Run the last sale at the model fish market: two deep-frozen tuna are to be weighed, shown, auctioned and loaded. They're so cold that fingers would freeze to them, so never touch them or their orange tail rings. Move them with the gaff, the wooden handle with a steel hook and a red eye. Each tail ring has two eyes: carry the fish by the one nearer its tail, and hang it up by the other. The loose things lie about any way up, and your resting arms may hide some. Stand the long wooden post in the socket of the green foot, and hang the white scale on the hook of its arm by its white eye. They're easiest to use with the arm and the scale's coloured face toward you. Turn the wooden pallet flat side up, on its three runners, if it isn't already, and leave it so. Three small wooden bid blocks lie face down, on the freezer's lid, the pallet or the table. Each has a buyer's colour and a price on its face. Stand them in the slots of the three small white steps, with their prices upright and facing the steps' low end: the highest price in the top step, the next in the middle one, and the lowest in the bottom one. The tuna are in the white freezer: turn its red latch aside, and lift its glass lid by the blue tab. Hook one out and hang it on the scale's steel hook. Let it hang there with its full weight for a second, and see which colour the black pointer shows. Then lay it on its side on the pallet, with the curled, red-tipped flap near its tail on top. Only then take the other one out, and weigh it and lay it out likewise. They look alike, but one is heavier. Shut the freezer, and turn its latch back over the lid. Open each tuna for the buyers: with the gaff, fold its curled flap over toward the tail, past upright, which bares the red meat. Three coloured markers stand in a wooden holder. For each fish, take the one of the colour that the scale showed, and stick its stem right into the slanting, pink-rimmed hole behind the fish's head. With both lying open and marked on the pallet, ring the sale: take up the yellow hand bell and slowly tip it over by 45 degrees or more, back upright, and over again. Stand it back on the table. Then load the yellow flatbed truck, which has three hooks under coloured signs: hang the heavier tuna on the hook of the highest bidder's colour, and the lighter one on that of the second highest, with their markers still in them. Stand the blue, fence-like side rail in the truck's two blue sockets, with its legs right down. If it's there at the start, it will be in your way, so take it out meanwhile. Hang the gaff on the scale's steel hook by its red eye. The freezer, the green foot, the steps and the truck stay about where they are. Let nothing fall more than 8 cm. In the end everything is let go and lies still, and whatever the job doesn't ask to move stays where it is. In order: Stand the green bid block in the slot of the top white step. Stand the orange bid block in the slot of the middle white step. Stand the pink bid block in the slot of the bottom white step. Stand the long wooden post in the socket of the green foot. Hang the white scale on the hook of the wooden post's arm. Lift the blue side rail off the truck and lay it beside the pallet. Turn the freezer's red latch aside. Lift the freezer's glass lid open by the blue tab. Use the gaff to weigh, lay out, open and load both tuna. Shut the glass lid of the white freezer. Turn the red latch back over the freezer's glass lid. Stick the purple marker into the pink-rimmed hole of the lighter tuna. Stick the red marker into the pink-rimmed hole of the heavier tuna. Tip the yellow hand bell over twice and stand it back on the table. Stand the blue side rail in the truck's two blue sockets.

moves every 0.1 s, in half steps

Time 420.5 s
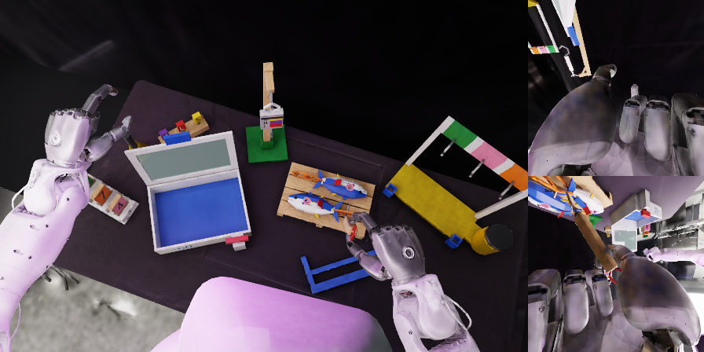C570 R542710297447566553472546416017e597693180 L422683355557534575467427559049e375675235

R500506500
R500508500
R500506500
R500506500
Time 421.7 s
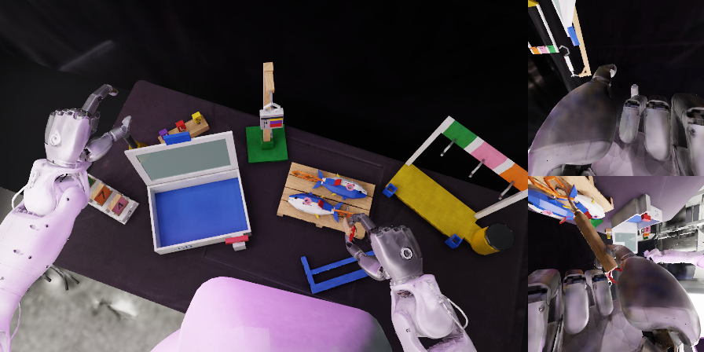C570 R542714297447566553472546416017e596694180 L422683355557534575467427559049e375675235

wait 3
R498506490
R497510480499500502490
R499508478
R497506478
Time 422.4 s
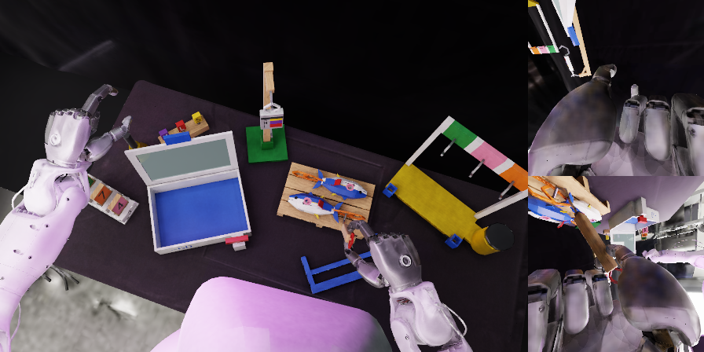C570 R541715293446565553472545415017e596692177 L422683355557534575467427559049e375675235

R497504486
R498498492
R498492492
R499486494
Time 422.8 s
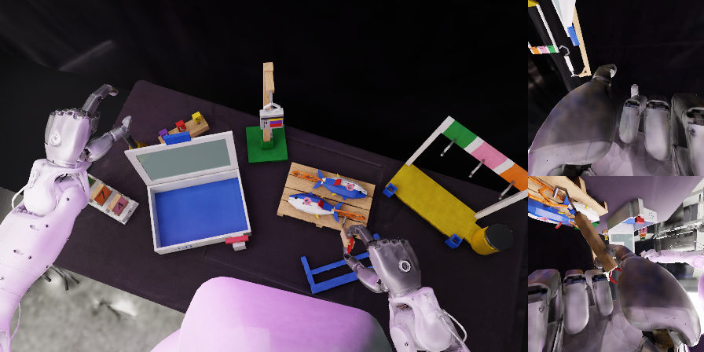C570 R541715291446566553472545415017e597691175 L422683355557534575467427559049e375675235

R499482496
R499482496
R499480496
R500478498
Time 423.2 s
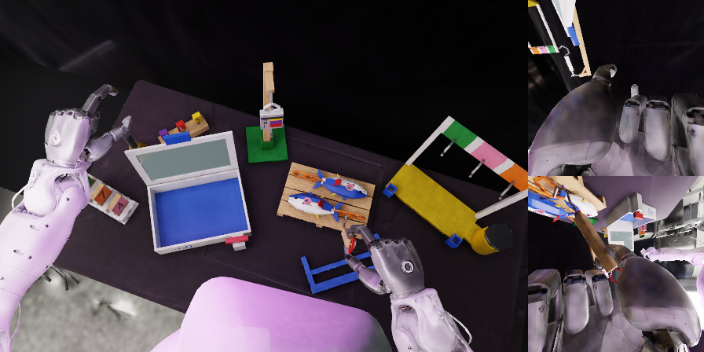C570 R540710290446565553472545415017e598689175 L422683355557534575467427559049e375675235

R500478498
R501482498
R502486500
R500492500
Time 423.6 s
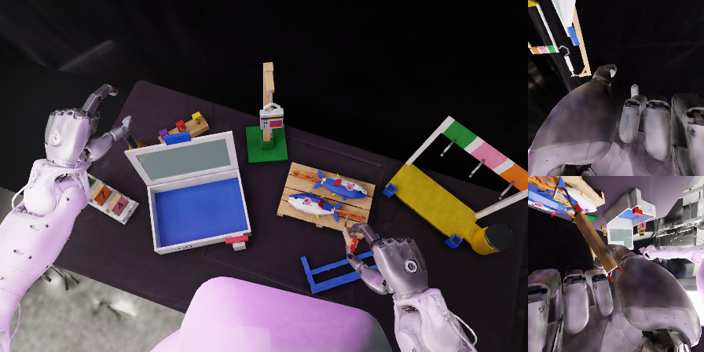C570 R541706290446565553472545415017e599687175 L422683355557534575467427559049e375675235

hold
hold
hold
L502502501499500502500e500500500
L508506500493506504500e500500502
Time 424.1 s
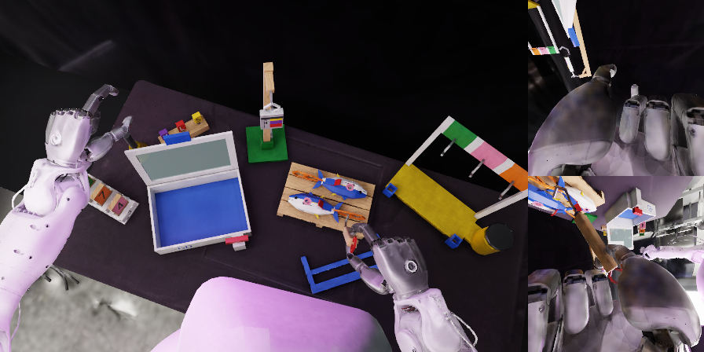C570 R541706290446565553472545415017e599687175 L422683355557535574467427560049e375675235

L514508499485512508500e500498502
L518508496480516509500e499498502
L520508491476518510500e499496502
L519508485476518510500e499496502
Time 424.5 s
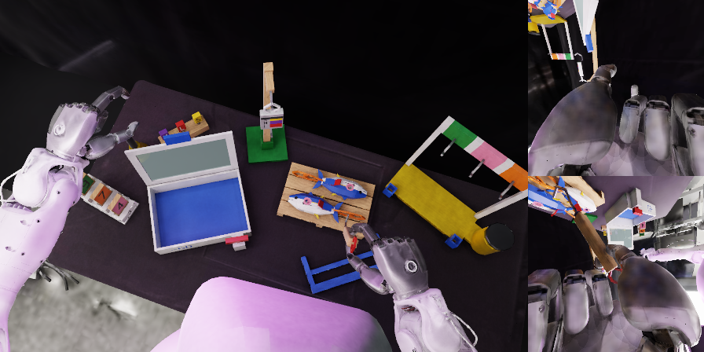C570 R541706290446566553472545415017e599687175 L426685353562551559481437575049e375675236

L516506482478518510500e499498502
L513504485481514509500e499498502
L508502490489508505500e500498502
L503500495e500500500
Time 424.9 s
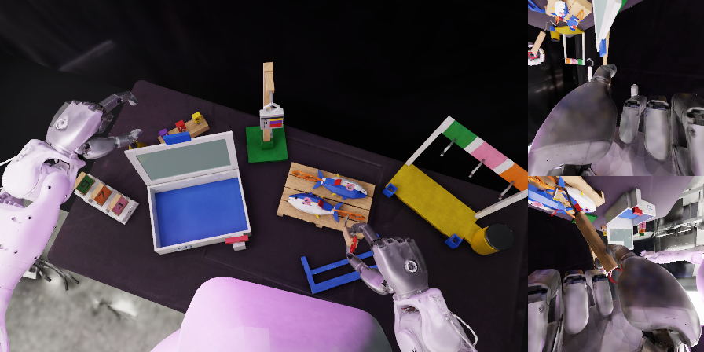C570 R541706290446566553472545415017e599687175 L428686350564561547491445583049e374674236

hold
hold
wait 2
L502504500498502500500e501502504
L511510502492506502500e503502512
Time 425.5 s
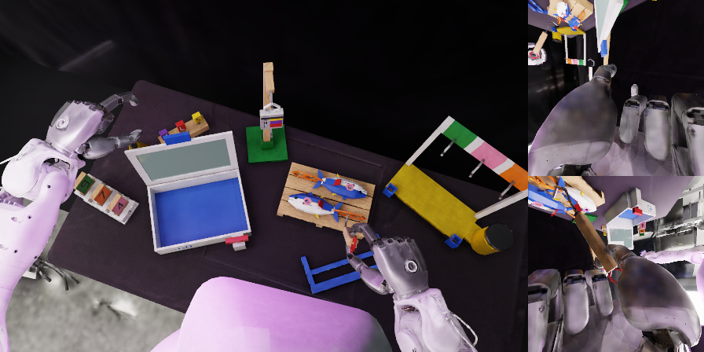C570 R541706290446566553472545415017e599687175 L429687350565562545493447584049e375674237

L523516501485512506500e505502521
L530518497480516509500e507502529
L532520494474518510500e508500535
L531520491470520511500e510498541
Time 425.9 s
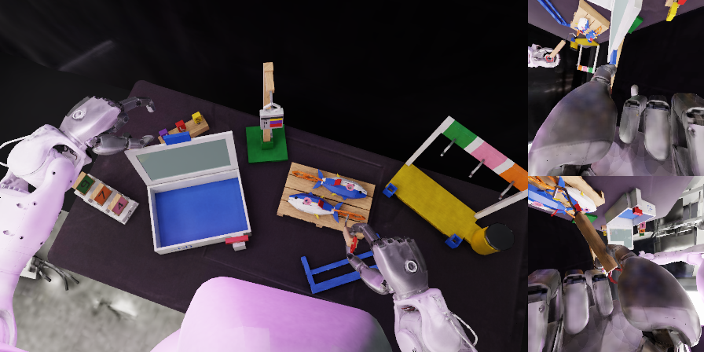C570 R541706290446566553472545415017e599687175 L434691349565571527505460592049e376675242

L530514487468522514500e512494542
L524508482468520514500e510490541
L516502480470518513500e509488537
L510498481472516513500e510488535
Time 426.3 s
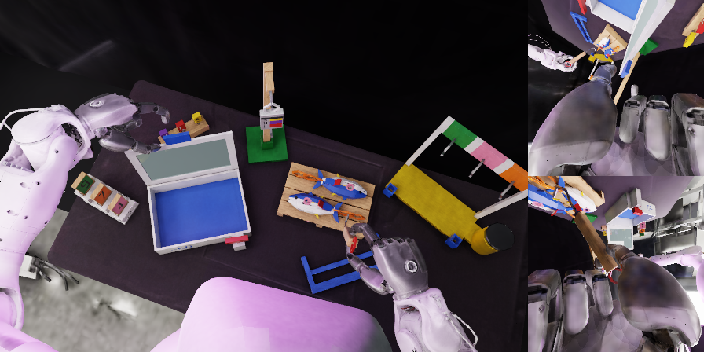C570 R541706290446566553472545415017e599687175 L439693345558581495524488596049e379673252

L504496483476514512500e507488529
L501494485483510508500e505488519
L500494492491504504500e502492510
Le501498504
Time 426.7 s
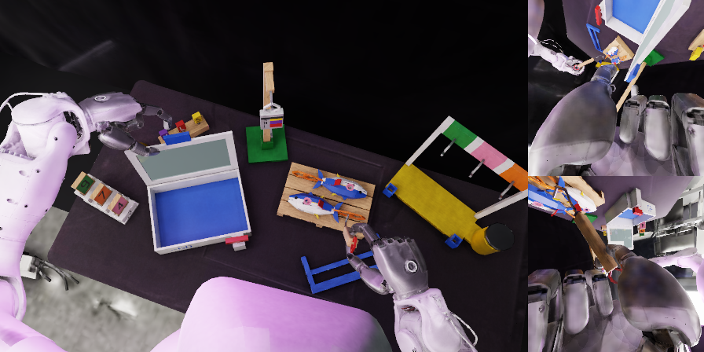C570 R541706290446566553472545415017e599687175 L440692342553583483530500595049e380671256

hold
hold
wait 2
L500500502500500500510
L500500500500500500510
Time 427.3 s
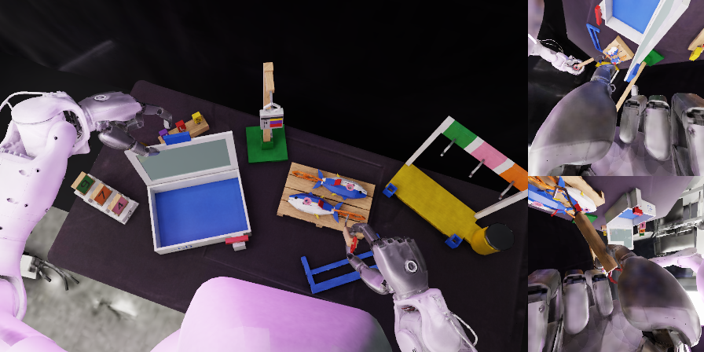C570 R541706290446566553472545415017e599687175 L440692342553583483530501595053e380671256

L500500500500500500505
hold
hold
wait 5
L500512498
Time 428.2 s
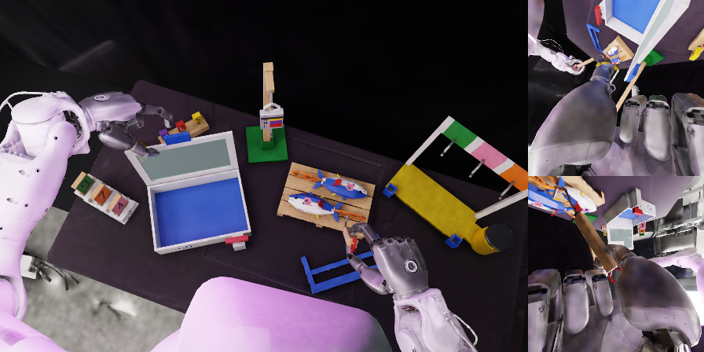C570 R541706290446566553472545415017e599687175 L440693342553583483530501595057e380671256

L501524496
L501528496
L501526496
L501526498
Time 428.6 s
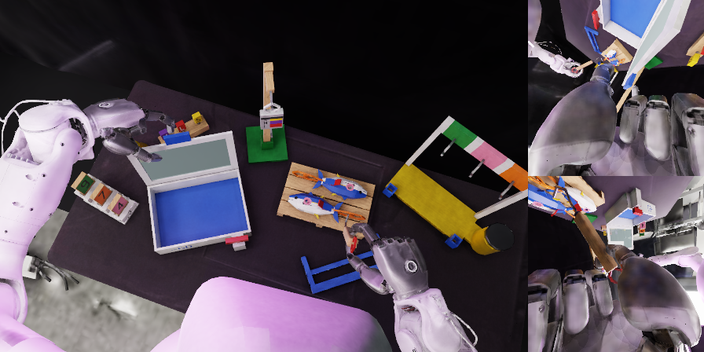C570 R541706290446566553472545415017e599687175 L440698341553583483530501595057e379672254

L501526498
L503512485e489484490
L505500476500502500500e482474484
L502498475
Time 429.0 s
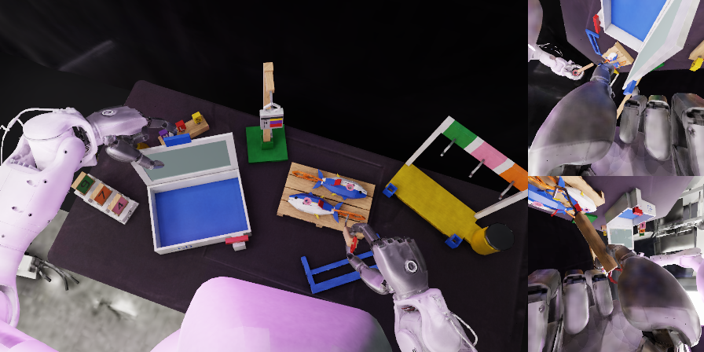C570 R541706290446566553472545415017e599687175 L441700338553583482531500595057e377670252

L503498477499502502500
L505498476
L506496474
L504498474500502500500
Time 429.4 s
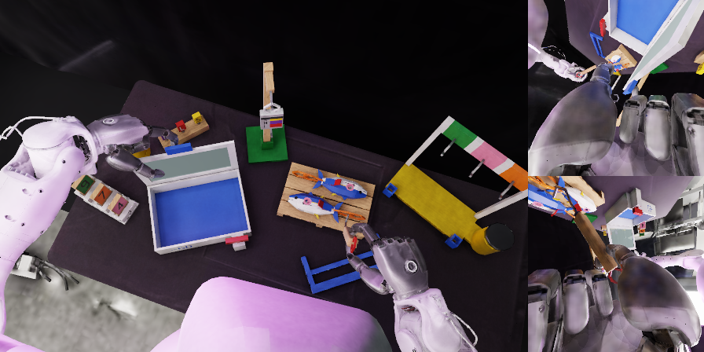C570 R541706290446566553472545415017e599687175 L442700333552584482532501595058e375666248

L503500477
L504500474498502500500
L506500474
L506502474498502500500
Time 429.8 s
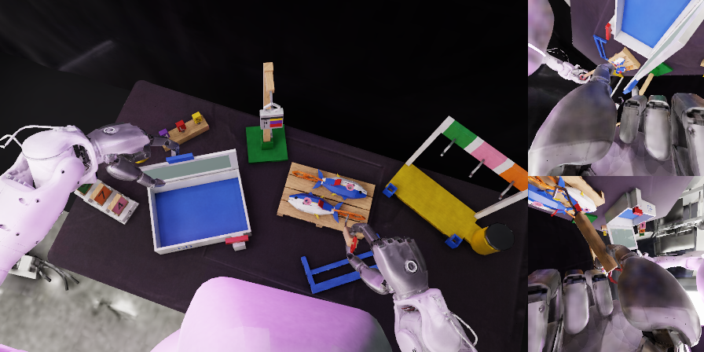C570 R541706290446566553472545415017e599687175 L443700327551584480533502594058e373664245

L504502481
L503502479500502500500
L506504474500502502500
L506506472
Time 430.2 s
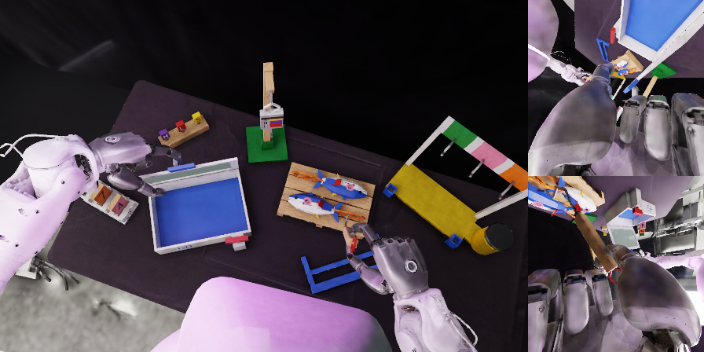C570 R541706290446566553472545415017e599687175 L444700322550584480534502594058e372666241

L504504481498502500500
L504506481
L504506474499502502500
L506508474
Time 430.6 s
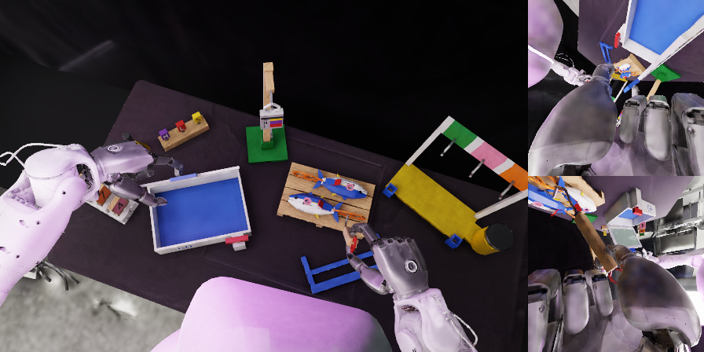C570 R541706290446566553472545415017e599687175 L445701317549584478535503593058e372668237

L504506483
L504506481
L505510476499502502500
L504512474
